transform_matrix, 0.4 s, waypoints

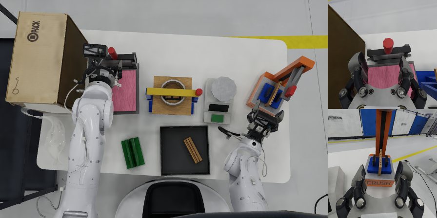R 446 -348 112, 86 -51 -2, -51 -85 10, 79. L 611 224 174, 83 -3 -55, -8 -99 -7, 85. Camera 300 40 983, 17 0 -99, -3 -100 0
right matrix: 0.070 -0.510 0.857 0.446 0.074 -0.855 -0.514 -0.348 0.995 0.099 -0.022 0.112; gripper: 0.079
left matrix: 0.549 -0.078 0.832 0.611 -0.097 -0.995 -0.029 0.224 0.830 -0.065 -0.554 0.174; gripper: 0.085

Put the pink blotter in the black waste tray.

right matrix: 0.070 -0.510 0.857 0.446 0.076 -0.854 -0.514 -0.347 0.995 0.101 -0.021 0.113; gripper: 0.080
left matrix: 0.739 -0.069 0.670 0.615 -0.146 -0.988 0.059 0.245 0.658 -0.141 -0.740 0.168; gripper: 0.098
